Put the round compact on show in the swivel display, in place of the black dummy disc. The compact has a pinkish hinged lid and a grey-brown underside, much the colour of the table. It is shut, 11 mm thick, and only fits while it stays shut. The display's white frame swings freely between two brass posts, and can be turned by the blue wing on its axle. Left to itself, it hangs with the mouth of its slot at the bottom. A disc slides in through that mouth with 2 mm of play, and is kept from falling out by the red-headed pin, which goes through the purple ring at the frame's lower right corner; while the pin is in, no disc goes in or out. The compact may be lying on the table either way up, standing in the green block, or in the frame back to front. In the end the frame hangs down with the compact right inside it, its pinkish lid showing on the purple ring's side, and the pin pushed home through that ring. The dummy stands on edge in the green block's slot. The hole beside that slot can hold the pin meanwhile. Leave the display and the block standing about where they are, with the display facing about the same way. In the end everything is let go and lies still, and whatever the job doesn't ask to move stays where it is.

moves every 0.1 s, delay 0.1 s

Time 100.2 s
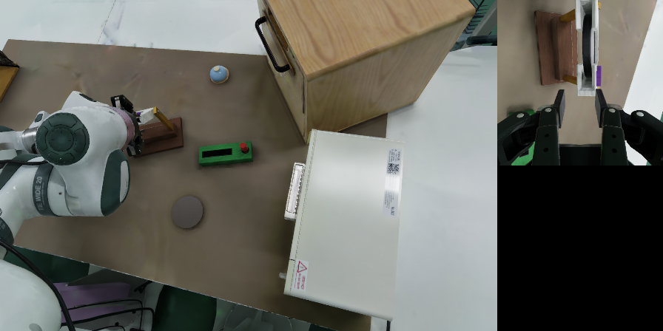C568 R397645335476581554490443582036e429562190 L357663347598501517488434574015e266571263

R475498495507498501500
R479499495506499501500
R484499496504499501500
R487500497503499501500
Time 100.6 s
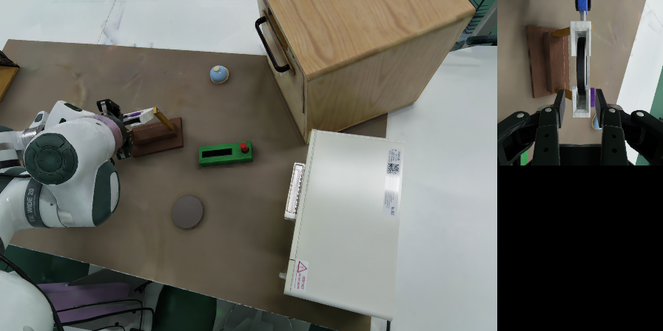C568 R390645334475577559489437577036e429562189 L357663347598501517488434574015e266571263

R489501497503499501500
R488502498503499501500
R488503498
R487503498502498501500
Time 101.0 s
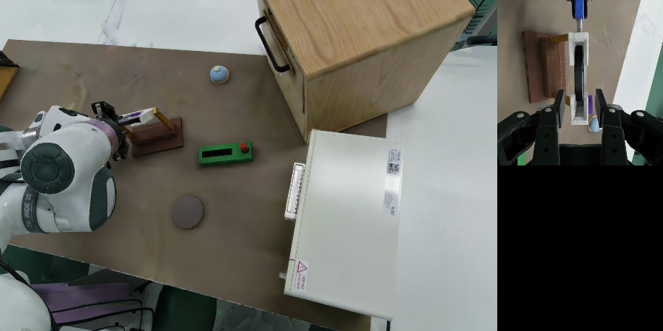C568 R387644334474575561490435575036e428563189 L357663347598501517488434574015e266571263

R488503499
R491503500
R494503500
R495503500
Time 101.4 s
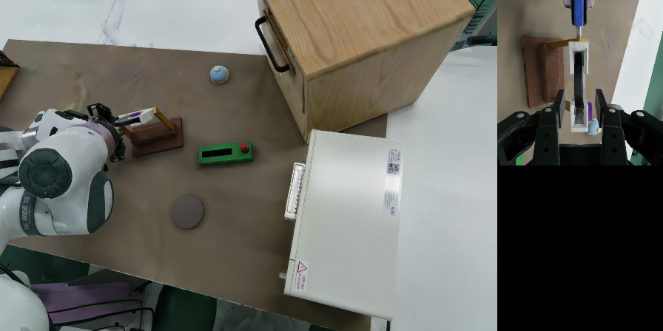C568 R386644334473574562490434574036e428563190 L357663347598501517488434574015e266571263

R495502500
R495502500
R496502500
hold
